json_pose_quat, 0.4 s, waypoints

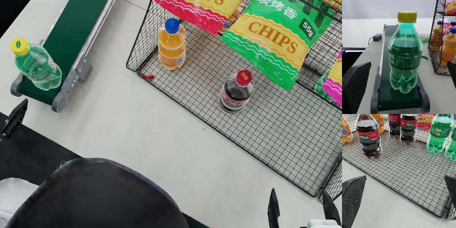R 230 -205 127, 86 45 -25, 46 -89 0, 84. L 125 337 182, 100 2 0, 2 -100 2, 84. Camera 78 -31 741, 27 15 -95, 49 -87 0
{"right": {"position": [0.230, -0.205, 0.127], "rotation": [0.146, -0.767, -0.187, -0.596], "gripper": 0.084}, "left": {"position": [0.125, 0.337, 0.182], "rotation": [0.001, -0.706, -0.012, -0.708], "gripper": 0.084}}

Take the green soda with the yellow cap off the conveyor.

{"left": {"position": [0.122, 0.348, 0.184], "rotation": [0.019, -0.708, -0.025, -0.706]}}
